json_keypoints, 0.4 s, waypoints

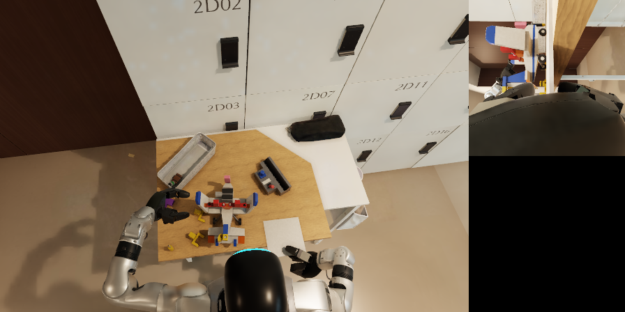R 167 -155 22, 60 80 -1, 0 -2 -100, 28, tips -29 66 130, -29 100 126, -56 43 54. L 295 169 202, -2 -99 -15, 87 6 -49, 74, tips 11 41 131, 9 126 134, 43 42 58. Camera -32 39 1115, 47 -3 -88, -7 -100 0
{"right": {"points": [95.5, -251.4, 23.3, 167.4, -155.0, 45.3, 167.4, -155.8, -2.3], "thumb": [-29.4, 65.7, 130.2], "index": [-28.5, 99.7, 125.6], "middle": [-56.1, 42.6, 53.6]}, "left": {"points": [297.1, 287.5, 219.9, 336.0, 171.7, 178.6, 254.0, 166.1, 225.2], "thumb": [11.0, 41.2, 131.3], "index": [9.2, 125.8, 134.2], "middle": [43.2, 41.5, 58.3]}}

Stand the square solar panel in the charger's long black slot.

{"right": {"points": [97.2, -250.3, 22.6, 169.1, -154.2, 31.8, 169.0, -154.3, 11.8], "thumb": [-27.4, 77.6, 127.2], "index": [-25.3, 89.7, 122.5]}, "left": {"points": [297.2, 287.6, 219.6, 338.1, 171.9, 177.4, 252.1, 166.1, 226.2], "thumb": [10.9, 42.0, 131.4], "index": [9.1, 125.5, 134.2]}}
